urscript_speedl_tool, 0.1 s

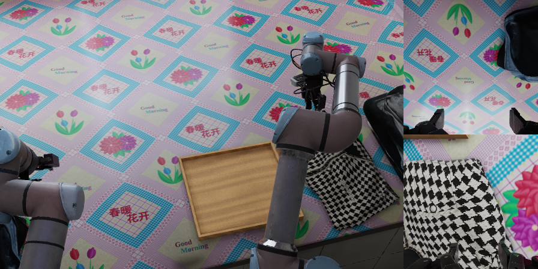R 441 1424 1388, 12 95 -28, -37 30 88, 57. L -449 1061 817, -9 87 48, -98 1 -21, 88. Camera 1500, 0 75 66, 100 0 0

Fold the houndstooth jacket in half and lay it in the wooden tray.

speedl(in_tool([0.001, 0.030, 0.034, 0.00, 0.00, 0.00]), a=5) # right
rq_move(88) # right
speedl(in_tool([0.000, 0.000, 0.000, 0.00, 0.00, 0.00]), a=5) # left
rq_move(0) # left
